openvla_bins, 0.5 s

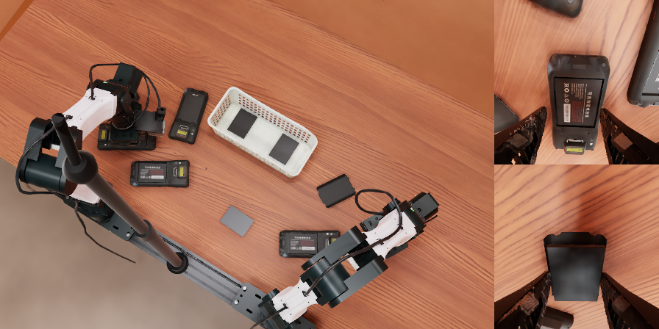R 324 188 1370, -2 29 96, 47 85 -25, 51. L -301 -84 1436, 0 27 96, 0 96 -27, 62. Camera 1394, 0 -28 -96

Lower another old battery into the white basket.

106 94 87 131 125 113 119 163 109 129 127 112 62 201
